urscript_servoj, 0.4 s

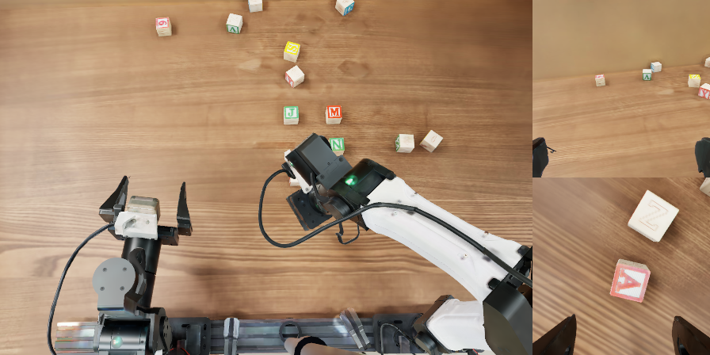R joints 41 89 57 -43 1 9, 238 -41 85, 20 17 -97, 53 -85 -4, 59. L joints -1 1 1 -5 5 4, 243 232 181, 99 -11 -8, -12 -99 -7, 94. Camera 21 46 902, 31 0 -95, -2 -100 0
servoj([0.7230, 1.5552, 0.9914, -0.7527, 0.0109, 0.1598]) # right
rq_move(96) # right
servoj([-0.0186, 0.0092, 0.0167, -0.0957, 0.0938, 0.0712]) # left
rq_move(0) # left

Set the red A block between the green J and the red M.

servoj([0.7496, 1.6476, 1.1022, -0.8426, 0.0889, 0.3961]) # right
rq_move(94) # right
